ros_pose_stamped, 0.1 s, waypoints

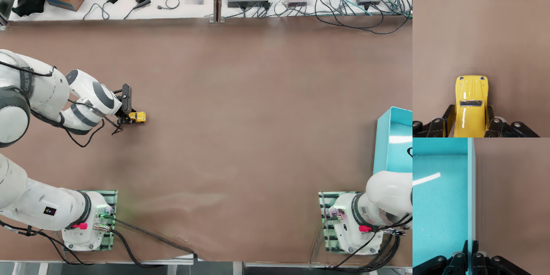R 189 -895 81, 3 9 -100, -29 -95 -9, 5. L 406 384 28, 4 -32 -95, -100 -9 -1, 43. Camera -65 20 1048, 34 3 -94, 1 -100 -3
right_pose: {position: {x: 0.1888, y: -0.8952, z: 0.0811}, orientation: {x: -0.988, y: 0.147, z: -0.009, w: 0.046}}
right_gripper: {position: 0.0046}
left_pose: {position: {x: 0.4064, y: 0.3839, z: 0.0278}, orientation: {x: 0.730, y: -0.665, z: 0.122, w: 0.105}}
left_gripper: {position: 0.0426}

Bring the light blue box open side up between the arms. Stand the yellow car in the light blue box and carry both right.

right_pose: {position: {x: 0.1929, y: -0.8841, z: 0.1054}, orientation: {x: -0.988, y: 0.146, z: -0.007, w: 0.048}}
right_gripper: {position: 0.0000}
left_pose: {position: {x: 0.4064, y: 0.3807, z: 0.0378}, orientation: {x: 0.732, y: -0.663, z: 0.117, w: 0.107}}
left_gripper: {position: 0.0018}
